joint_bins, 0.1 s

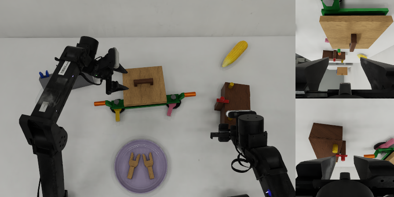R joints 9 52 49 -45 7 6, 264 -289 141, 65 -1 -76, 0 100 0, 37. L joints -12 126 123 -69 45 66, 448 84 158, 7 -73 -68, 100 9 0, 69. Camera -18 -20 885, 47 2 -88, 1 -100 -2

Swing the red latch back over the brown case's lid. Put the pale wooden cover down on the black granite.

128 128 128 128 128 128 110 129 125 126 125 128 130 201
